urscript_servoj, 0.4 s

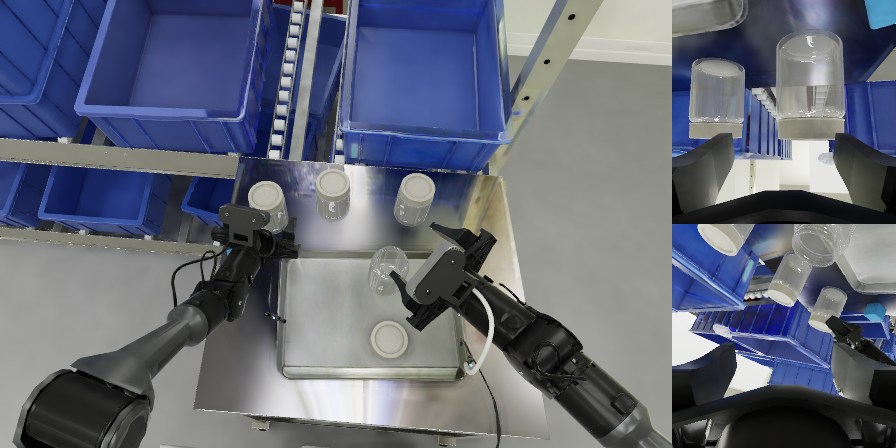R joints 41 79 -64 -15 21 -12, 336 -54 250, 71 49 -50, -70 58 -42, 85. L joints -13 100 -45 -12 -23 9, 451 210 116, 89 -15 -44, 17 99 0, 82. Camera 73 58 819, 48 3 -88, 7 -100 1
servoj([0.7131, 1.3872, -1.1140, -0.2626, 0.3637, -0.2151]) # right
rq_move(1) # right
servoj([-0.2354, 1.7410, -0.7906, -0.2157, -0.4100, 0.1549]) # left
rq_move(10) # left

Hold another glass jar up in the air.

servoj([0.7220, 1.4015, -1.2245, -0.2181, 0.5027, -0.3132]) # right
rq_move(0) # right
servoj([-0.2341, 1.8390, -0.8581, -0.3282, -0.6294, 0.2128]) # left
rq_move(11) # left
